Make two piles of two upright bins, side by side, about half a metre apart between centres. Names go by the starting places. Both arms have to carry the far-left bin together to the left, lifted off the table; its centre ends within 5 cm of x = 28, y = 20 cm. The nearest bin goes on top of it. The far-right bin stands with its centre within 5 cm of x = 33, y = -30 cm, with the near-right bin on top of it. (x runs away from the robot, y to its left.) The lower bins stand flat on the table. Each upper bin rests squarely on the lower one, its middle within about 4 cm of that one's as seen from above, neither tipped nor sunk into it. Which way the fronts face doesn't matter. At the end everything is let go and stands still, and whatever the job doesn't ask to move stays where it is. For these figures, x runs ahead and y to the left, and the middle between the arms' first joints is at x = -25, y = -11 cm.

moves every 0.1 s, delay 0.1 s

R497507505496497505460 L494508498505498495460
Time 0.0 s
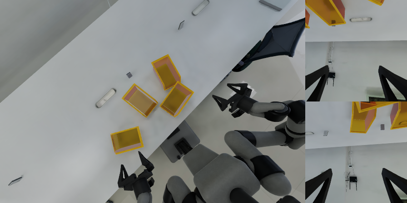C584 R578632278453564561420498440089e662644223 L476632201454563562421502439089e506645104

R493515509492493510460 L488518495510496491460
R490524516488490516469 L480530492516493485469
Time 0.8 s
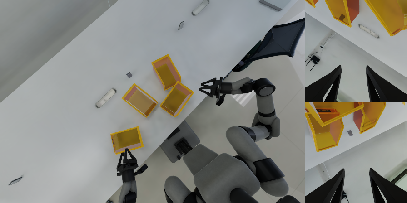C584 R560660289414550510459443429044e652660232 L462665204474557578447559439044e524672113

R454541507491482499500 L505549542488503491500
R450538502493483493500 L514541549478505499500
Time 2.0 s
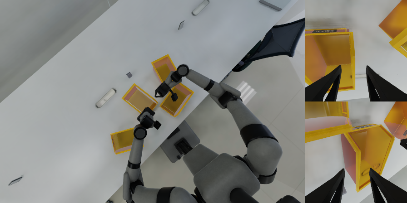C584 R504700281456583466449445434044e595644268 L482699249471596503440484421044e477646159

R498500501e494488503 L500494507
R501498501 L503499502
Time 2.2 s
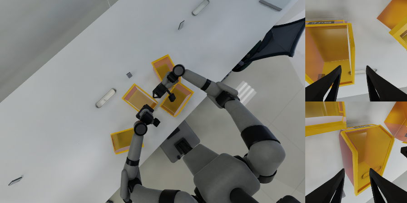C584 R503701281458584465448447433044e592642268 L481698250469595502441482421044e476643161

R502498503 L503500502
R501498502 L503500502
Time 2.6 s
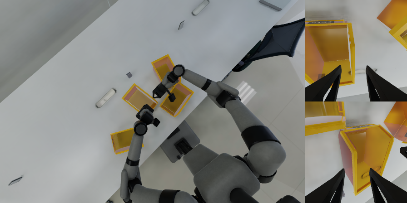C584 R503700281458584466448446433044e592641268 L481698250469595502441482422044e476643161

R502500501
hold
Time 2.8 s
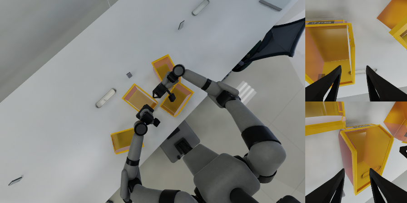C584 R503700281458584466448447433044e592641268 L481698250469595502440482422044e476643162

hold
hold
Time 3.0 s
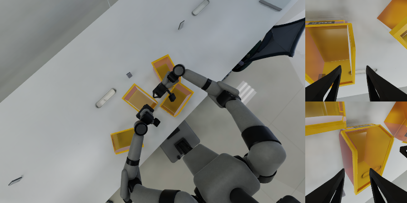C584 R503700282458584466448447433044e592641268 L481698250469595502440482422044e476643161

hold
L494501494501494500500
L488501487502489499500
L477501476503480499500e493483475
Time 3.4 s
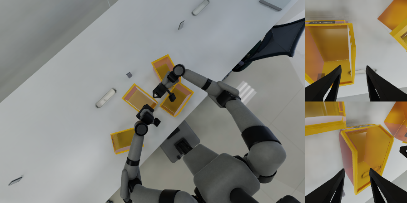C584 R503700281458584466448447433044e592641268 L481699249469595501445483418044e476643159

L468501470504474499500e492476469
L463499465505472500500
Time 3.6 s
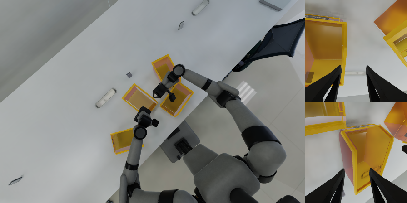C584 R503700281458584466448447433044e592641268 L473699243469595499462486409044e474639154

L467500464506472499500
L466503462505470498500
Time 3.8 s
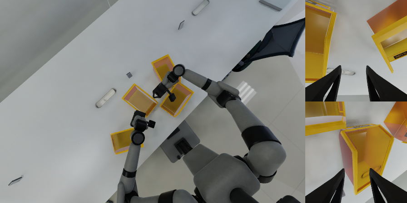C584 R503700281458584466448447433044e592641268 L469698238470595497475489404044e474636149

L465503463505470498500e499472474
L469502467505474498500e499471480
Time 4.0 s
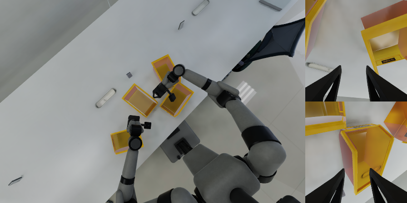C584 R503700281458584466448447433044e592641268 L460699230473596495502495400044e474631142

L471499471504477499500
L480498480503483500500
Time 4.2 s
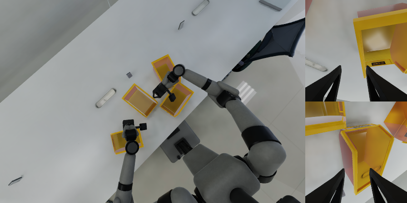C584 R503700281458584466448447433044e592641268 L455700223474596492518497402044e473627139

L487499487503489500500
L495499494502495499500
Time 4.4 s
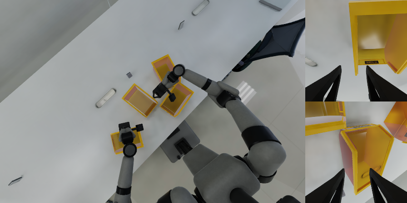C584 R503700281458584466448447433044e592641268 L452700220475596492526498403044e474625137

L498499498
L499498501
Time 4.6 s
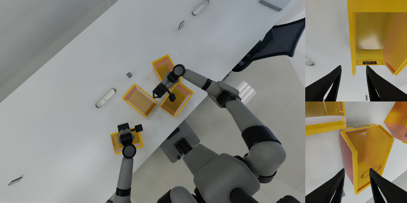C584 R503700281458584466448447433044e592641268 L452700220475596492527498404044e474624137

L500498502
L500498502
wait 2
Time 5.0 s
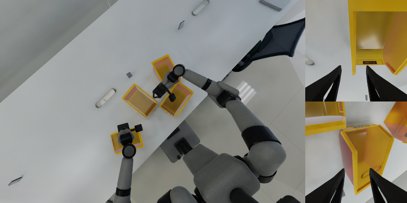C584 R503700281458584466448447433044e592641268 L451699220475597492527499404044e474624137

hold
hold
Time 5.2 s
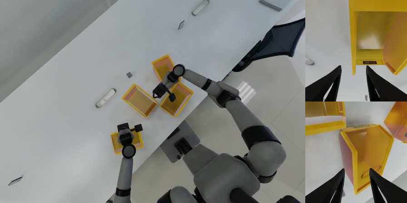C584 R503700281458584466448447433044e592641268 L451699220475597492527499404044e474624137

L497511499
L494522499
L490534496
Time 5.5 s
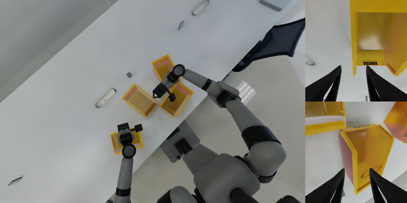C584 R503700281458584466448447433044e592641268 L451702220476597493528500404044e474626137

L489539496
L492531496
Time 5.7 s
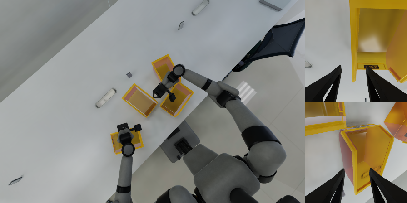C584 R503700281458584466448447433044e592641268 L448709219476597493529500404044e474630138

L495521498
L497510499
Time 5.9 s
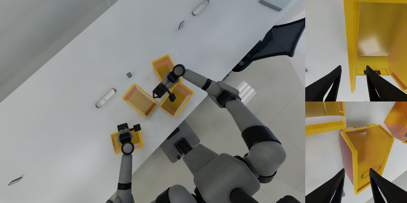C584 R503700281458584466448447433044e592641268 L448714219476597492529499404044e475632138

L498504499
L499502499
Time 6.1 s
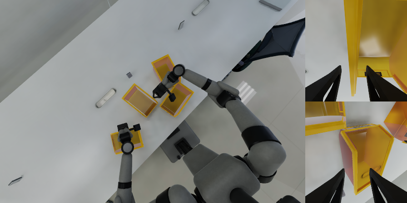C584 R503700281458584466448447433044e592641268 L447714219476597493529500404044e475633138

L499502499
L499502499
L499501499
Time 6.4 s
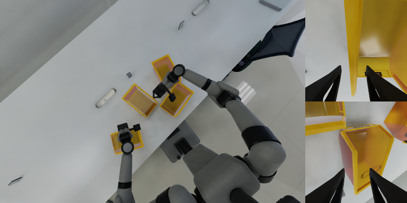C584 R503700281458584466448447433044e592641268 L447714219476597493529500404044e475633138

hold
hold
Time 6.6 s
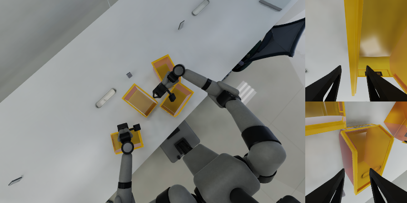C584 R503700281458584466448447433044e592641268 L447714219476597493528500404044e475633138

L499501500500500500460
L499500500500500500460
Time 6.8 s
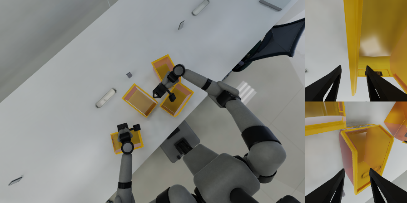C584 R503700281458584466448447433044e592641268 L447714219475597492528500404031e475633138

L500500500500500500469
L500500500500500500488
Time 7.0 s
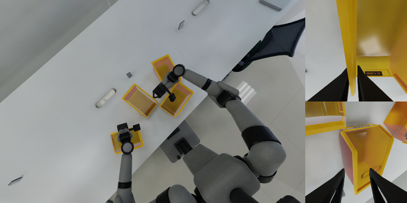C584 R503700281458584466448447433044e592641268 L447715219475597493528500404013e475633138

L500500500500499500488
L500500500500500500488
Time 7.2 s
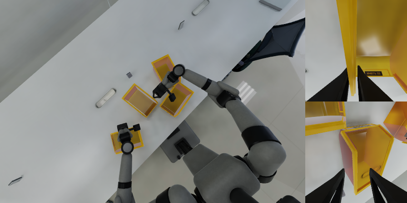C584 R503700281458584466448447433044e592641268 L447715219475597493528500404013e475633138

L501489500500499500490
L501479499
L511479493500491500490
L518483486500483500490
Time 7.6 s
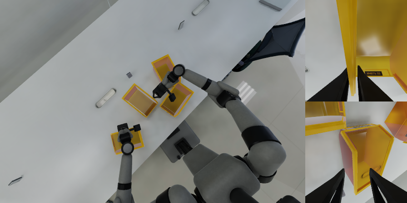C584 R503700281458584466448447433044e592641268 L448710218475596492533501406013e474631137

L517503488499487499490
L512521492498494499490
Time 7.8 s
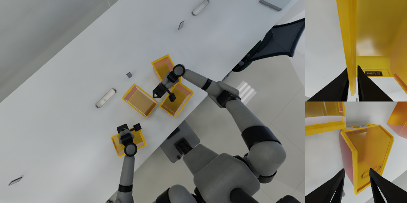C584 R503700281458584466448447433044e592641268 L451708216476597491542502409013e475630137

L505522495498497499490
L504514497
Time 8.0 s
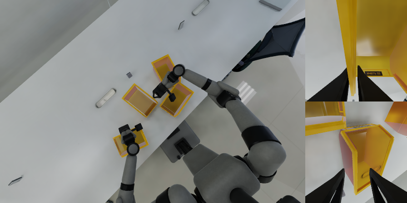C584 R503700281458584466448447433044e592641268 L453714215477597488544500410013e475632137

L500503500
hold
